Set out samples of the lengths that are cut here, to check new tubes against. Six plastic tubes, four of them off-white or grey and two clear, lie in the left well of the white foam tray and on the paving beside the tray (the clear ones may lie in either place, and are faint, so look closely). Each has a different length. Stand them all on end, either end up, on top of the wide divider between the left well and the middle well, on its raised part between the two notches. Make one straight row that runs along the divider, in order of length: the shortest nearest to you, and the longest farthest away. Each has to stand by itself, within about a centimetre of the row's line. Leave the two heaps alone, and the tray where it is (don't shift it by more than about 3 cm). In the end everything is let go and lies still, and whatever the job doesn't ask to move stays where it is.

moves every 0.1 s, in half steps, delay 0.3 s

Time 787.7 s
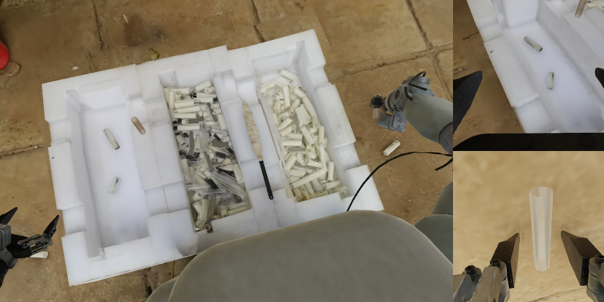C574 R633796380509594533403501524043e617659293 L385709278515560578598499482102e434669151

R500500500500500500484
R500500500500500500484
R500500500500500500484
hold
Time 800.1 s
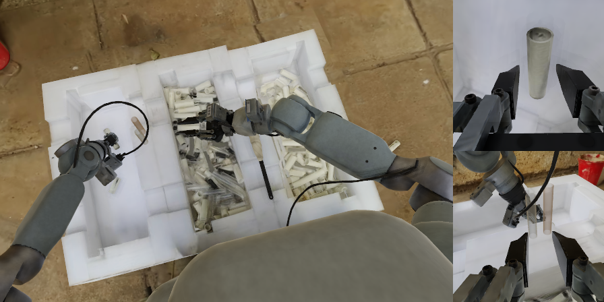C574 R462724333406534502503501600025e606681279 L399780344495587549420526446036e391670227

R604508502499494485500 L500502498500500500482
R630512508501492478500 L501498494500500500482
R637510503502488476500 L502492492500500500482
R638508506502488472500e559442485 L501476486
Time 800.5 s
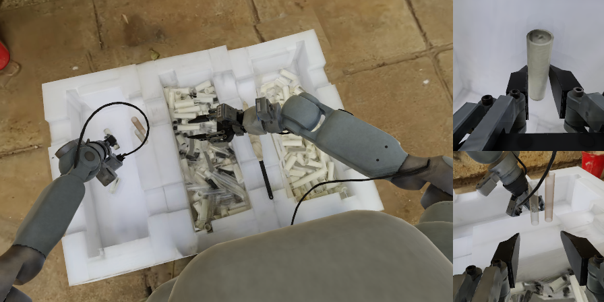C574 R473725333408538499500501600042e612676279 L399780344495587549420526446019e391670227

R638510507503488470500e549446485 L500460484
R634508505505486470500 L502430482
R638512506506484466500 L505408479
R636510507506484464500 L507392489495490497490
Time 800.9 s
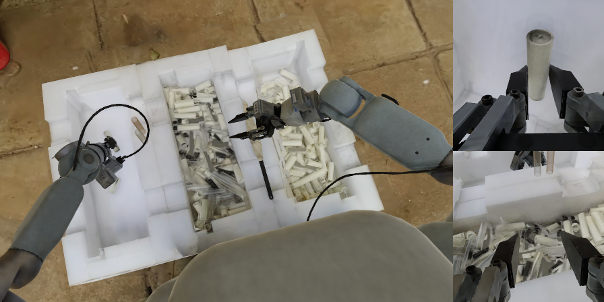C574 R500729333417555492492501600042e625664277 L399778341495587549420526446019e390669225

R634512505506484464500 L509388498487482493490
R634512505508482465500e525458489 L516398512481468485490
R634512505511482463500e522462487 L508416510476454480490e515520542
R632510506513484464500 L517436508475450474490e522526546
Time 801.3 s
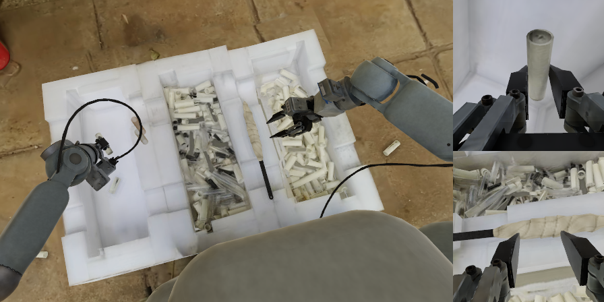C574 R528731334434574486480501598042e633652276 L399763335494590543424524440019e385662220

R631510504513482464500 L514446503478448472490
R631510502513482464500 L511454498480446471490
R631512500513482464500 L518460494483448467490
R633512500514482464500 L517468490488448464490e493486504
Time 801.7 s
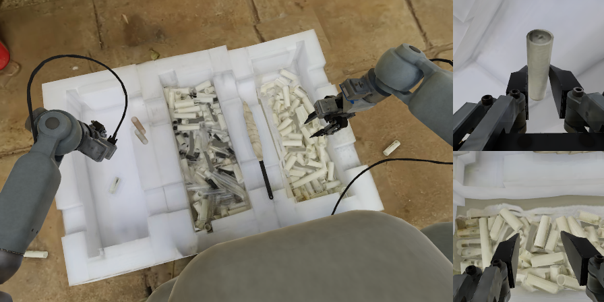C574 R556735335458590485468501595042e638643274 L404749333498597524451520415019e387664227

R631512500516482467500 L517472490490446463490e485480492
R630518497516482469500 L513478489494446466490
R630526495516482469500 L519480488496446464490
R625546494515484471500 L521486480500448463490
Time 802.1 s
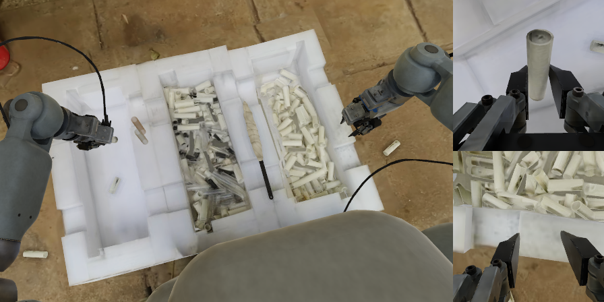C574 R584737336484598492457500590042e642634270 L409743330517598514491516402019e388665230

R621562493515486473500 L523486483507448463490e488488421
R605588490514486475500 L523490479511446463490e493488406
R594604491514488476500 L522492476510448467490
R577612487511490480500 L529492474514448468490
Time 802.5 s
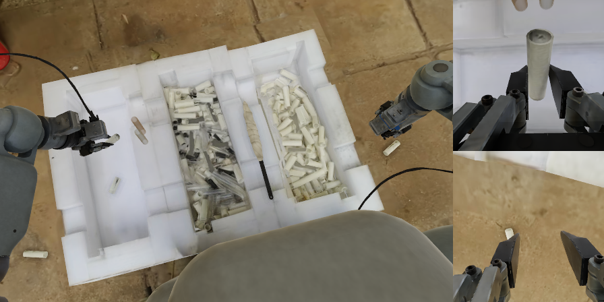C574 R610744338506600505446499584042e645626265 L415739328537590523532511406019e386664220

R570610490508492481500e489566495 L530490476519448470490
R560594491507494487500e490562491 L534492469523448471490
R549578493506496493500 L538492470525448471490
R542550497504498493500 L538488468528448476490
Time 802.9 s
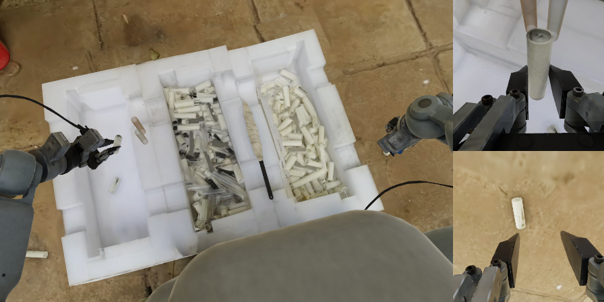C574 R628763338522596517438500579042e644631265 L419737325544576548568507427019e389665200

R528534496 L540486468530448478490
R511516498 L557490468527456482490
R505504497 L568496473524462487490e641530424
L551508504512480493490e585532479
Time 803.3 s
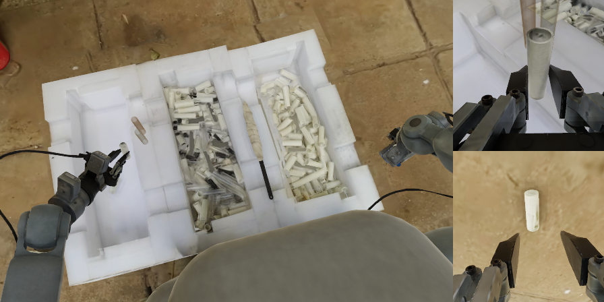C574 R636777337526594521436501577042e642640264 L426736321532556576591503459019e407672176

L530524532503494497490
L497514540
L498510524
L496504509
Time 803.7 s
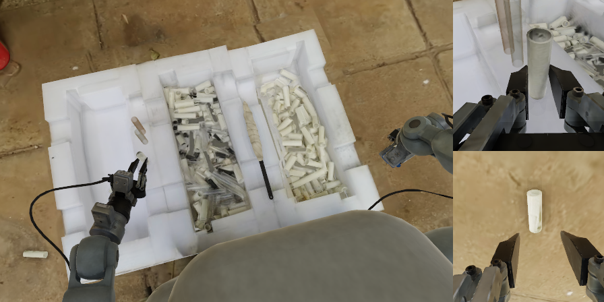C574 R637778337527594521436501577042e642641264 L437738318519545587598499479019e429679164

L497498505
L497496503
L497496505
L497496505
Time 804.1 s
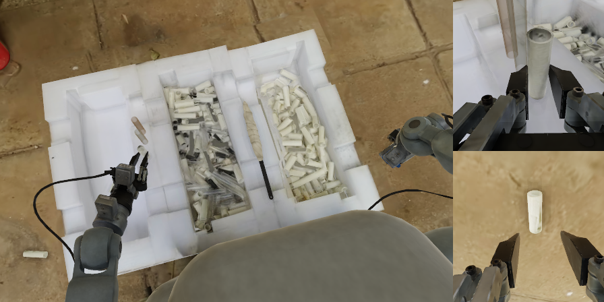C574 R637778337527594521436501577042e642641264 L437740322519544588598500479019e429682168

L497496503
L498496501
hold
L499500506
L498502510
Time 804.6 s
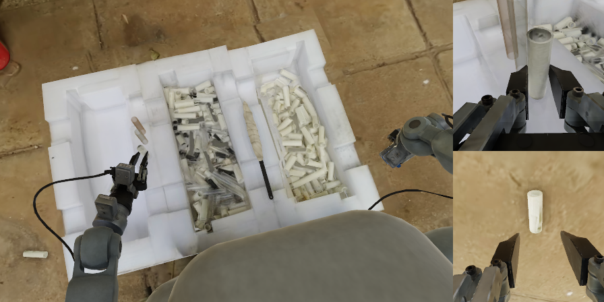C574 R637778337527594521436501577042e642641264 L437740322519544588598500479019e429682168

L498504510
L499508506
L499508506
L499506506
L501506504
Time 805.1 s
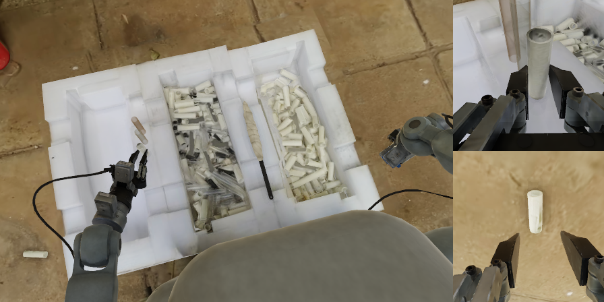C574 R637778337527594521436501577042e642641264 L436740324518544588598500479019e429683169

L501506502
L502506500
L502506500
L504506501
